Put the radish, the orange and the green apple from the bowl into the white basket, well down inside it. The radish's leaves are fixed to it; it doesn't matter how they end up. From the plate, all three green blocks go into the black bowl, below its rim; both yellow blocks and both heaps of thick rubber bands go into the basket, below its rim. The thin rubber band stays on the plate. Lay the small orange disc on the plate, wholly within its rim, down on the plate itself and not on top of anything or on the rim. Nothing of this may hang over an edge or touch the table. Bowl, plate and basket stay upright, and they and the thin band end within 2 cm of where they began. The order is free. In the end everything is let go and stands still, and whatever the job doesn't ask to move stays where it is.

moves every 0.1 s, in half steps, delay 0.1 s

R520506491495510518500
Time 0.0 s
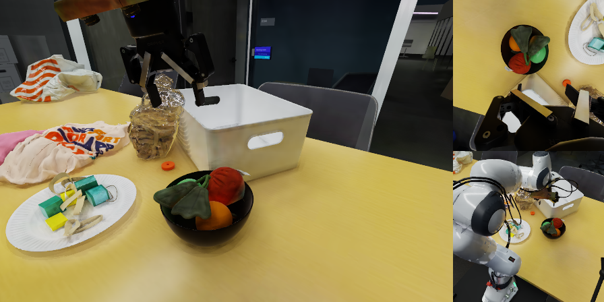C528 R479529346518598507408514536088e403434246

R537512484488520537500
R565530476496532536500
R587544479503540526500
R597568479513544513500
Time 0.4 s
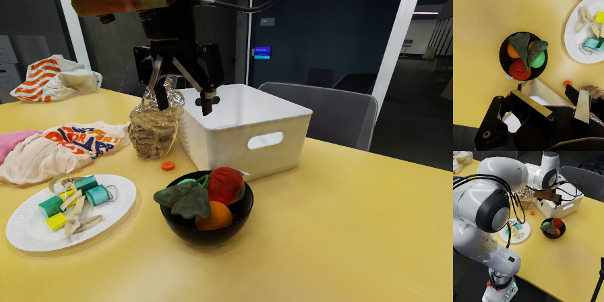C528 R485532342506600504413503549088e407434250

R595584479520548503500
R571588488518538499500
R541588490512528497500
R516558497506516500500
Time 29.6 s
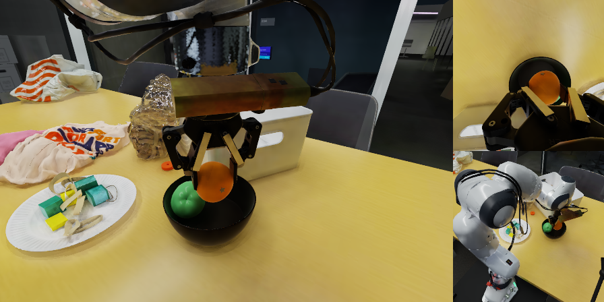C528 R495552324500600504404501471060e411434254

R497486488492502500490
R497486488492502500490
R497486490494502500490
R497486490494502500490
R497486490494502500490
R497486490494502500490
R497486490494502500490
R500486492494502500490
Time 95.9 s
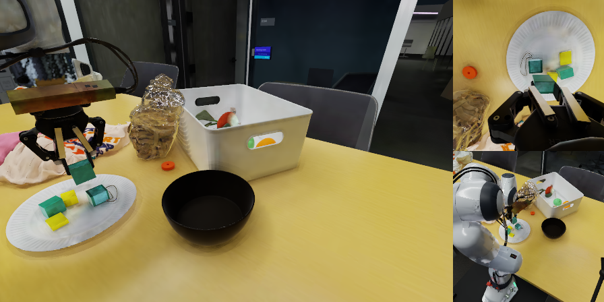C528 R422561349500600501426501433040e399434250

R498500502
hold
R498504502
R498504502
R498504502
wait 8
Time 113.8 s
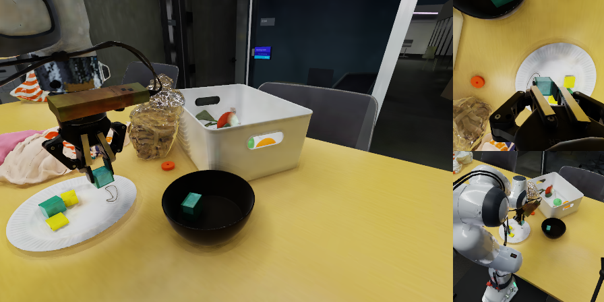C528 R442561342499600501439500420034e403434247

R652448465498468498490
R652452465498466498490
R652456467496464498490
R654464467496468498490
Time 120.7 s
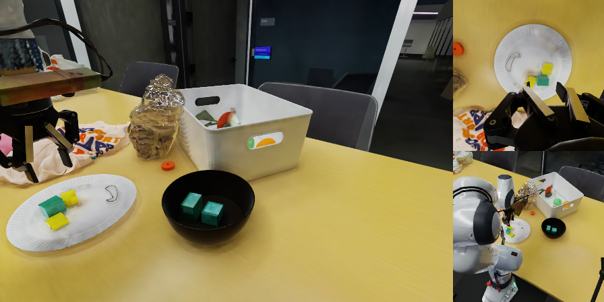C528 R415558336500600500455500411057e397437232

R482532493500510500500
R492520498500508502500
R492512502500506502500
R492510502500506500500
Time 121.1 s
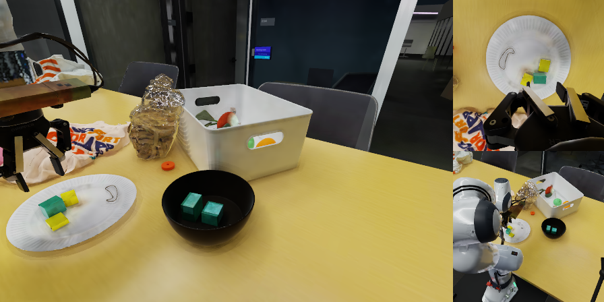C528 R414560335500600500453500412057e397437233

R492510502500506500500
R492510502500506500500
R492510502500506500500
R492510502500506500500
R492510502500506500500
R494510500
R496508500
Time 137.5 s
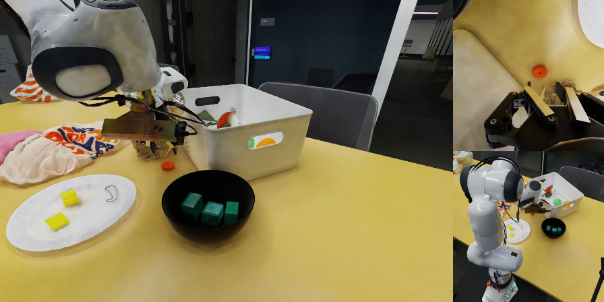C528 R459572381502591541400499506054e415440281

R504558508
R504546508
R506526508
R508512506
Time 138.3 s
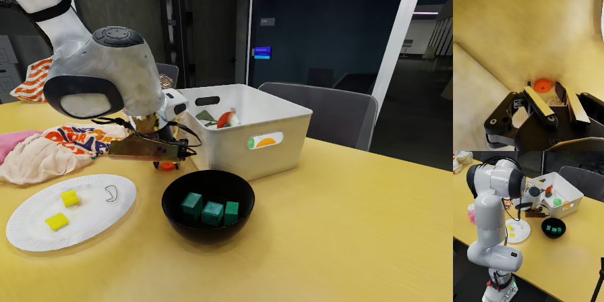C528 R459579381502591541400500505054e417443288

R504498502
R504498502
R504498502
R504498502
R504498502
R504498502
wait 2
R500500500500500500460
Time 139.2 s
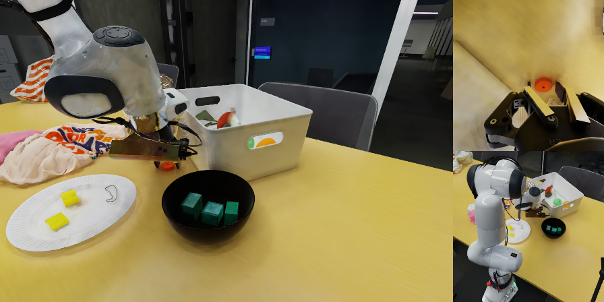C528 R460579381502591541400500506054e417443288

R498500500500500500460
R498500500500500500460
R500500500500500500460
R500500500500500500465
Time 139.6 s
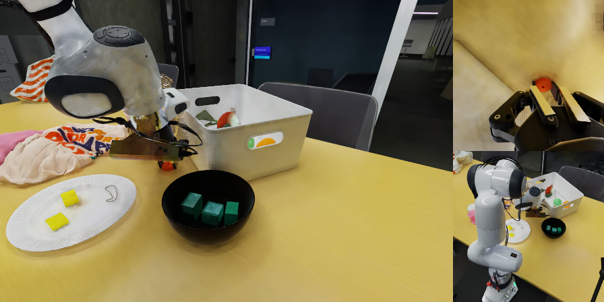C528 R460579382502591541400500505036e417443288

R500500500500500500465
R500500500500500500465
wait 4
R498488498
R498474496
R496460494
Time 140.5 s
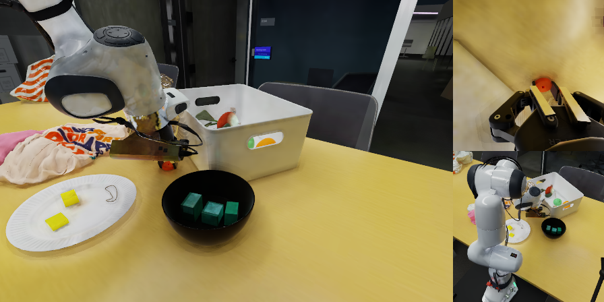C528 R460579382502591541400500505036e417443287

R495448490
R491438486
R483434483
R477450477496502506490
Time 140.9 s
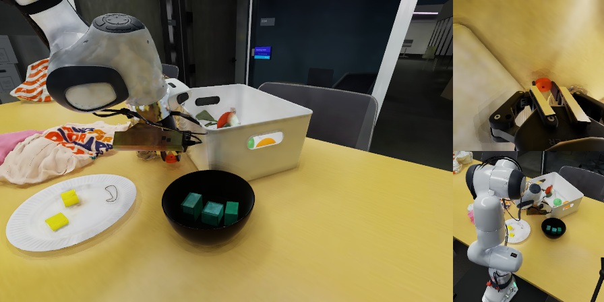C528 R462572384505590542400503505036e416441284

R474466473496502506490
R476482471496502506490
R476492473494502506490
R479496475494502506490
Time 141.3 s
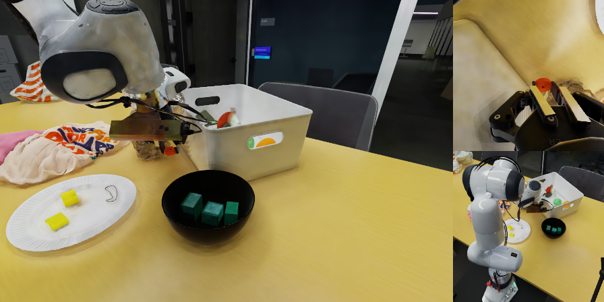C528 R462568383505590543400503505036e415440281

R481496477494502506490
R481494477496502508490
R481494479496502508490
R481494479496502508490
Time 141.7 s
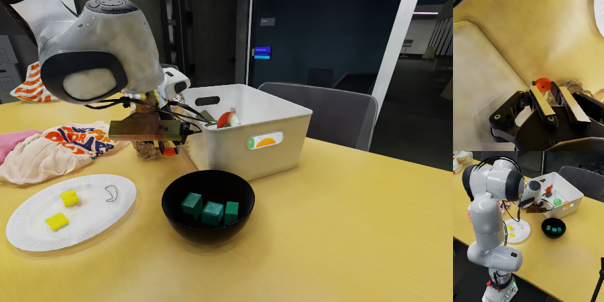C528 R462568383505591542400503505036e415440280

R481494479496502506490
R481494479496502506490
R481494479496502506490
R481494479496502506490
R481494479496502506490
R483492483496502506490
R487492487
R492494492
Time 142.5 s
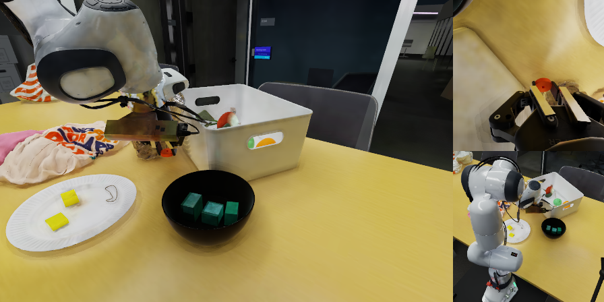C528 R460568381503591541400501505036e415439279

R496498496
hold
hold
hold
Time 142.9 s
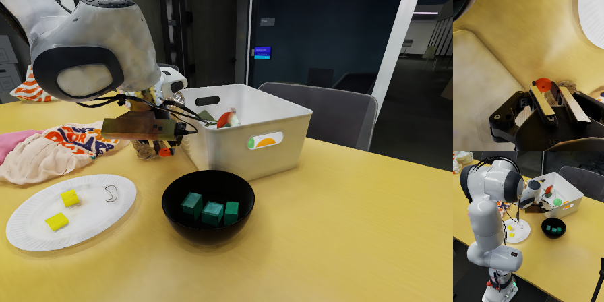C528 R459568381502591541400500506036e414439278

hold
R489498483494516504490
R485498477492522504490
R474496461488534509490
R474496463490532509490
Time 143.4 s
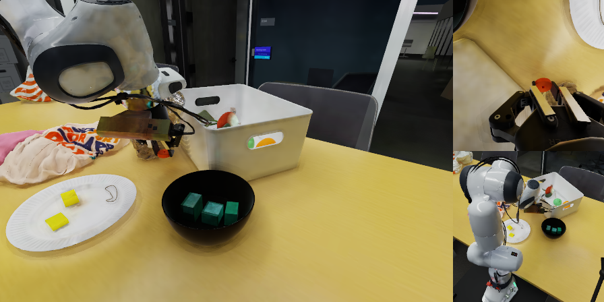C528 R457568378505593536401498517036e414438276

R467494456489540511490
R474492461490534509490
R467492452487544511490
R463492442483556513490
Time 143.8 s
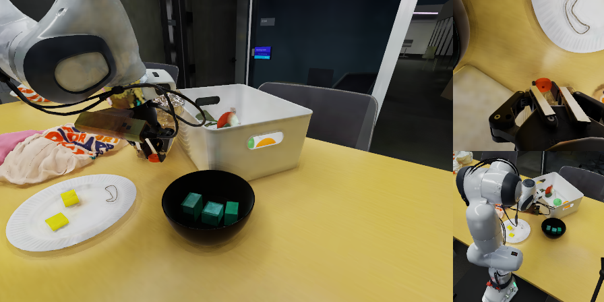C528 R452568371506596528407495537036e412436270

R458490434477566515490
R458488434477570515490
R460486438477572515490
R463488444477574515490
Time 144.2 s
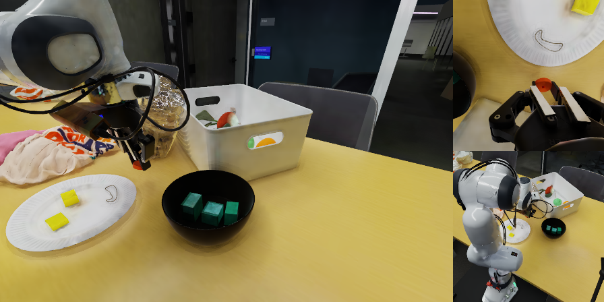C528 R446568361505599512427495568036e410435264

R465490446475574515490
R461492442481564511490
R456490438486556509490
R448490431492558504490
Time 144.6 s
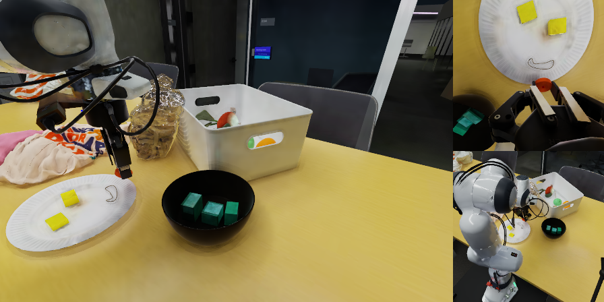C528 R440567352501600500454500589036e407434258

R439490421498562502490
R446490429507550482490
R457490440514534461490
R471492456521518439490
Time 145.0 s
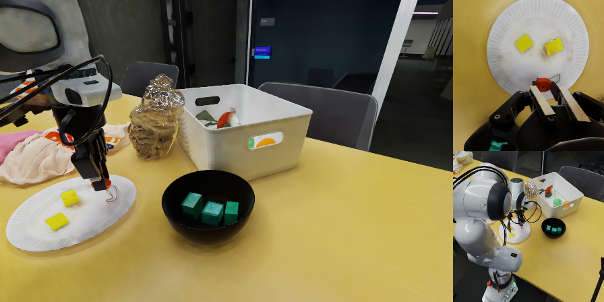C528 R433567342507600498475503597036e401434250

R480496467524510429490
R489512477521504445490
R495524484516502465490
R502536496511500483490
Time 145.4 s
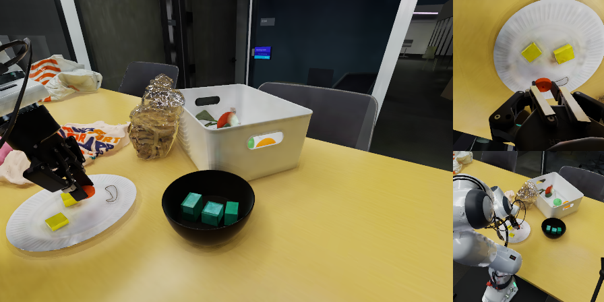C528 R430569336538592505480503598036e390436243

R504544508508500494490
R499546516
R491550519502498504490
R485540521502496508490
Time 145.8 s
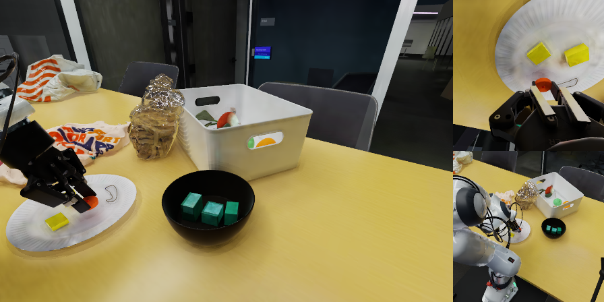C528 R432573335544590507481502598036e387437246

R483530523502496508490
R481518525502496508490
R481512525502496508490
R481508527502496508490
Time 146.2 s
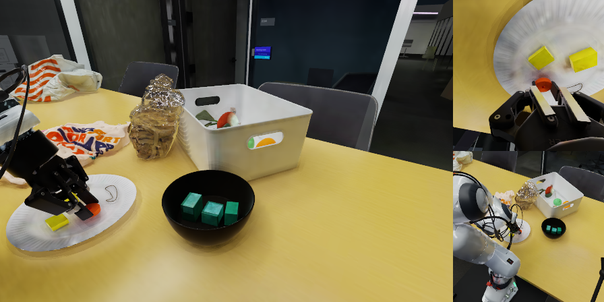C528 R432576334543590506482502598036e387436250

R483508527504496508490
R483508527504496508490
R483508527502496506490
R483508525502496506490
R483508525502496506490
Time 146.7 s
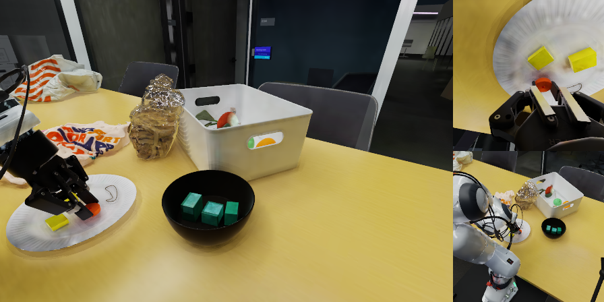C528 R432576334543590506481502598036e388436250

R483508525502496506490
R483508525502496506490
R483508525502496506490
R485508523502496506490
R491506517
R495504510
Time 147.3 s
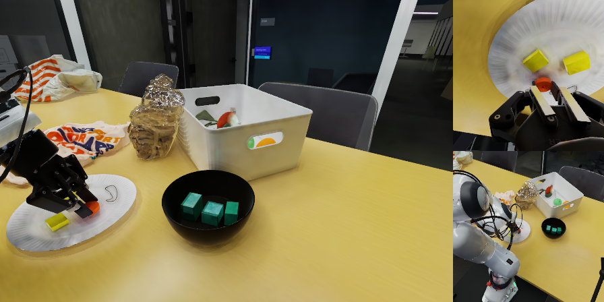C528 R430577337541591508480500598036e388436251

R498502506
R498500504
hold
hold
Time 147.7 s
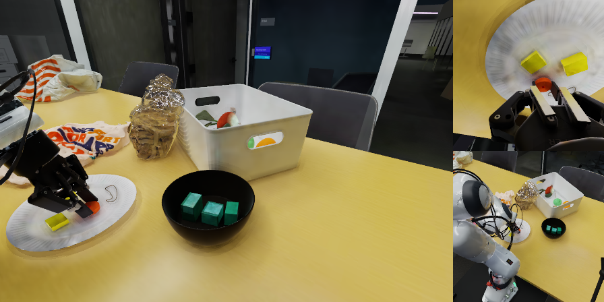C528 R430577337540591508480500598036e389436253

hold
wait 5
R502500500500500500514
R502500500500500500513
R500500500500500500513
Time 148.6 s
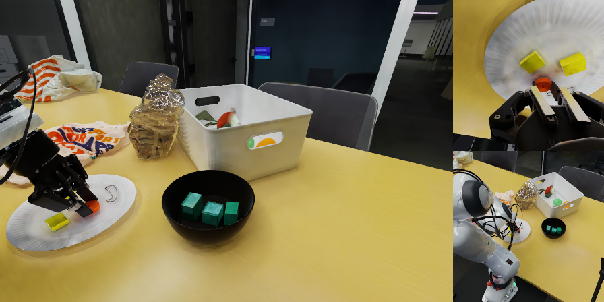C528 R430577337540591508480500598041e389436253

R500500500500500500507
hold
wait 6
R500472500
R498444500
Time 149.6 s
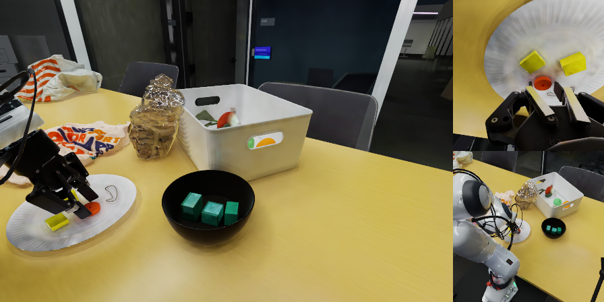C528 R430576338540591509480499598049e388436250

R492430500500506502500
R488424501500512504500
R484436497501528512500
R482450495503544520500
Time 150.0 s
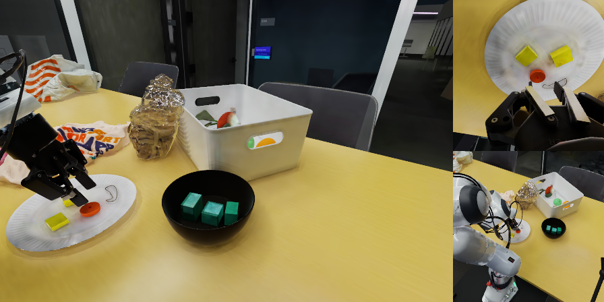C528 R429568340537593507490497599049e388436245

R478464495504554528500
R474472497504562532500
R468478498504566534500
R462482500504568534500
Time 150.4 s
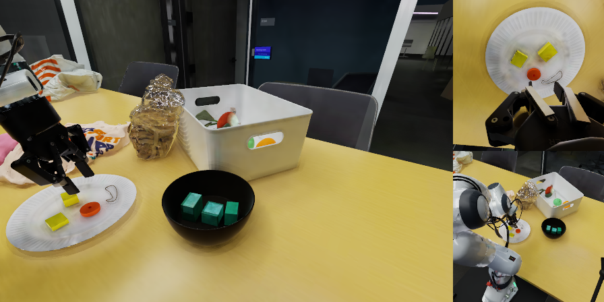C528 R427564341526596503515493599049e389436242

R458486502502568534500
R456490502502568536500
R454492505502566536500
R454492505502564536500
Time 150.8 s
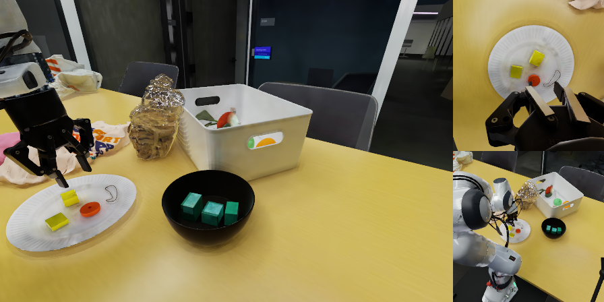C528 R424562342512599501547493588049e391436243

R446494509499566526504
R439496513499568518500
R443514511497552512500
R450534505494536508500
